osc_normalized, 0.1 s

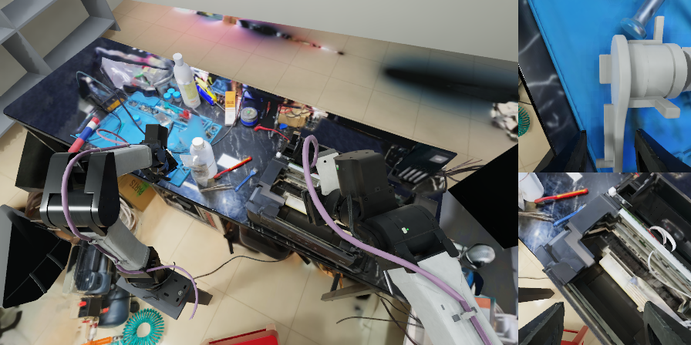R 312 -8 281, 44 45 -78, 71 -71 -1, 53. L 297 504 20, 17 38 -91, 93 -36 3, 32. Camera 48 8 783, 45 21 -87, 43 -90 0

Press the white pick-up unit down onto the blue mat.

[0.000, 0.000, 0.000, 0.000, 0.000, 0.000, -0.20, 0.033, -0.009, 0.102, -0.047, 0.039, -0.001, 0.28]
